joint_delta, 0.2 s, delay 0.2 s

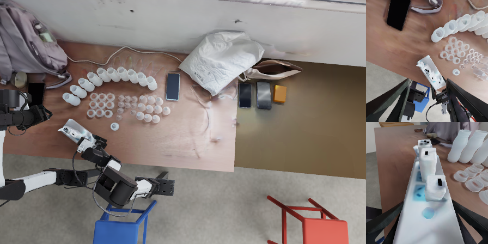R joints 63 100 28 42 3 -1, 192 130 50, 43 75 -50, 87 -48 4, 81. L joints 4 85 95 -88 -2 -25, 276 257 255, 21 5 -98, 48 -87 6, 70. Camera 170 -366 1115, 16 2 -99, 10 -100 0

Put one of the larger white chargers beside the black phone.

R503637477664530536478 L524591447492561287488
